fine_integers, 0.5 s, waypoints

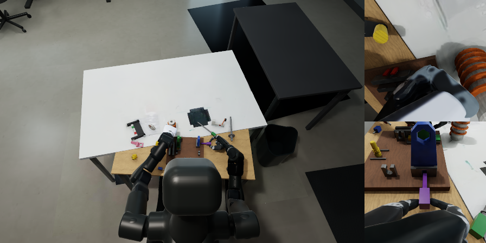R 507 -156 27, 4 83 -56, 100 -6 -1, 15, tips -22 108 163, -23 144 179, -27 98 112, -47 103 114, -64 103 107. L 546 92 29, -17 -12 -98, 93 -34 -12, 0, tips 47 118 156, 48 146 158, 42 111 103, 62 113 95, 77 117 89. Camera -90 27 1272, 52 -1 -85, -1 -100 0
50744,-15566,2720,-16863,-15836,-8906,1465,-2185,10812,16297,-2310,14417,17904,-2705,9784,11216,-4652,10281,11358,-6352,10290,10712,54591,9199,2931,25508,18024,-3321,0,4689,11837,15551,4777,14569,15801,4200,11111,10256,6170,11312,9515,7743,11733,8895

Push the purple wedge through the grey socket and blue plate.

50734,-15694,2635,-16826,-15852,-8801,0,-2182,10814,16297,-2307,14392,17898,-2704,9786,11209,-4652,10281,11358,-6352,10290,10712,54759,9116,2562,25623,17929,-3273,0,4690,11834,15552,4775,14559,15797,4200,11111,10256,6170,11312,9515,7742,11733,8893
